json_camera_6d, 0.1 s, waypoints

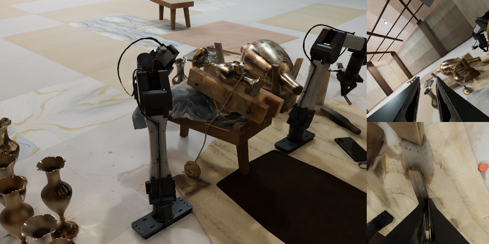R 738 -134 1766, -8 80 60, 100 4 9, 9. L -39 -270 1461, 59 -65 48, 75 66 -2, 32. Camera 851, 0 -88 -47
{"right": {"position": [0.738, -0.134, 1.766], "rotation": [-0.044, -0.601, 0.798, 0.996, 0.040, 0.086], "gripper": 0.009}, "left": {"position": [-0.039, -0.270, 1.461], "rotation": [0.311, -0.372, -0.875, 0.748, 0.663, -0.016], "gripper": 0.032}}

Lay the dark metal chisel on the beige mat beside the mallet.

{"right": {"position": [0.779, -0.097, 1.781], "rotation": [-0.006, -0.515, 0.857, 0.999, 0.041, 0.031], "gripper": 0.000}, "left": {"position": [-0.038, -0.270, 1.462], "rotation": [0.314, -0.376, -0.872, 0.751, 0.660, -0.014], "gripper": 0.032}}
